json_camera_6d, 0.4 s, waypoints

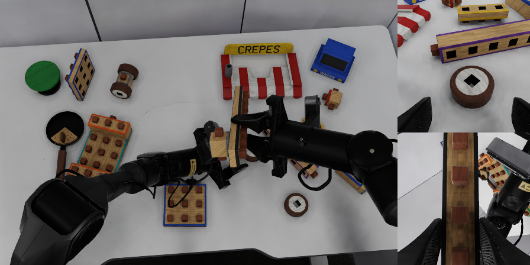R 75 -6 728, -78 -19 60, 14 87 47, 31. L 84 47 961, 79 -12 60, 40 84 -36, 69. Camera 940, 0 -40 -92
{"right": {"position": [0.075, -0.006, 0.728], "rotation": [0.611, -0.449, 0.652, 0.141, 0.872, 0.469], "gripper": 0.031}, "left": {"position": [0.084, 0.047, 0.961], "rotation": [0.466, -0.528, -0.710, 0.401, 0.841, -0.363], "gripper": 0.069}}

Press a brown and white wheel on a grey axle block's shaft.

{"right": {"position": [0.075, -0.006, 0.728], "rotation": [0.611, -0.449, 0.652, 0.141, 0.872, 0.468], "gripper": 0.000}, "left": {"position": [0.088, 0.047, 0.962], "rotation": [0.462, -0.531, -0.711, 0.403, 0.839, -0.365], "gripper": 0.070}}
